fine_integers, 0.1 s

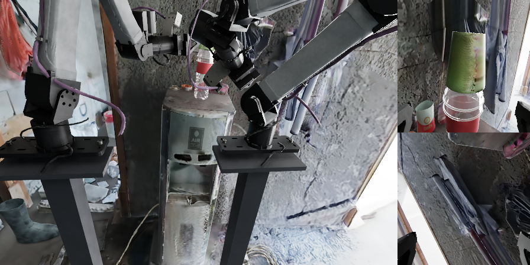R 209 -227 167, 69 -50 -52, 72 47 51, 89. L 411 -84 233, 57 -82 8, -82 -57 3, 89. Camera -415 -1 286, 88 -16 -46, -14 -99 7
20934,-22670,16684,12573,17109,80,8940,41054,-8357,23337,15705,-7890,16734,8892

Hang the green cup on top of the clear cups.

20927,-22673,16669,12574,17114,74,8950,40462,-7585,24955,15383,-7749,17232,8960
